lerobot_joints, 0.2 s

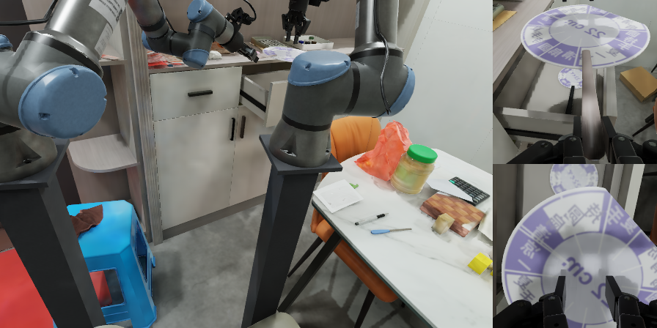R joints -96 -122 -79 -69 90 55, 673 -510 127, -1 0 -100, -88 -47 1, 39. L joints -121 -139 -95 17 65 17, 560 -320 77, 40 -74 -55, -88 -47 0, 20. Camera -565 -3 394, 78 -24 -57, -22 -97 11
{"right_j1.pos": -96.2, "right_j2.pos": -122.4, "right_j3.pos": -79.1, "right_j4.pos": -68.7, "right_j5.pos": 90.2, "right_j6.pos": 55.0, "right_grip.pos": 44, "left_j1.pos": -121.2, "left_j2.pos": -138.8, "left_j3.pos": -95.0, "left_j4.pos": 16.7, "left_j5.pos": 64.9, "left_j6.pos": 17.4, "left_grip.pos": 23}

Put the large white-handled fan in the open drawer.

{"right_j1.pos": -96.2, "right_j2.pos": -122.4, "right_j3.pos": -79.1, "right_j4.pos": -68.7, "right_j5.pos": 90.2, "right_j6.pos": 55.0, "right_grip.pos": 44, "left_j1.pos": -124.0, "left_j2.pos": -146.1, "left_j3.pos": -79.7, "left_j4.pos": 9.3, "left_j5.pos": 67.2, "left_j6.pos": 15.5, "left_grip.pos": 0}
